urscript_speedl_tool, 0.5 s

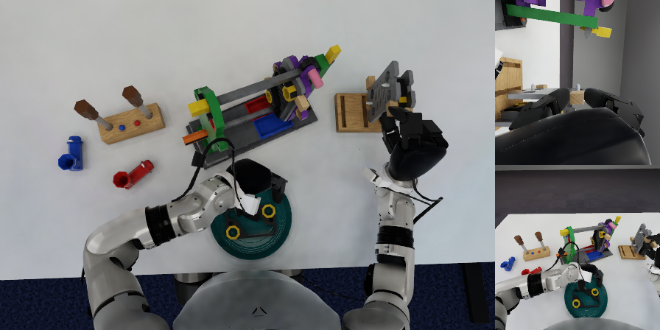R 271 534 209, -25 10 96, -3 -99 10, 17, tips -12 69 124, -12 95 121, -48 41 56. L 46 655 43, 34 76 -55, 78 9 61, 45, tips 11 50 125, 12 103 133, 47 35 55. Camera 692, 1 98 20, 100 -1 0

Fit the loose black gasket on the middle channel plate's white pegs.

speedl(in_tool([0.000, 0.001, 0.000, 0.00, 0.00, 0.00]), a=5) # right
rq_move(255) # right
set_thumb([0.000, 0.000, 0.000]) # right
set_index([0.000, 0.000, 0.000]) # right
set_middle([0.000, 0.000, 0.000]) # right
speedl(in_tool([0.000, -0.001, 0.023, 0.00, 0.00, 0.00]), a=5) # left
rq_move(121) # left
set_thumb([0.000, 0.000, 0.000]) # left
set_index([0.000, 0.000, 0.000]) # left
set_middle([0.000, 0.000, 0.000]) # left
